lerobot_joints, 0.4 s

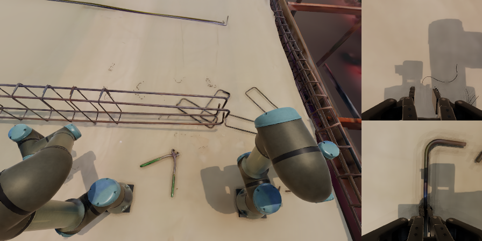R joints 12 -99 150 -142 -90 -85, 189 -599 13, 0 0 -100, -13 99 0, 7. L joints 131 -93 135 -133 -90 -83, 192 691 61, 0 0 -100, -83 -56 0, 30. Camera -108 21 1030, 50 1 -86, 4 -100 1
{"right_j1.pos": 11.7, "right_j2.pos": -98.8, "right_j3.pos": 149.7, "right_j4.pos": -141.8, "right_j5.pos": -90.2, "right_j6.pos": -85.0, "right_grip.pos": 8, "left_j1.pos": 130.7, "left_j2.pos": -92.6, "left_j3.pos": 135.3, "left_j4.pos": -133.5, "left_j5.pos": -90.2, "left_j6.pos": -82.9, "left_grip.pos": 35}

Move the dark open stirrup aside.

{"right_j1.pos": 11.7, "right_j2.pos": -98.8, "right_j3.pos": 149.7, "right_j4.pos": -141.8, "right_j5.pos": -90.2, "right_j6.pos": -85.0, "right_grip.pos": 36, "left_j1.pos": 130.7, "left_j2.pos": -92.6, "left_j3.pos": 135.3, "left_j4.pos": -133.5, "left_j5.pos": -90.2, "left_j6.pos": -82.9, "left_grip.pos": 34}
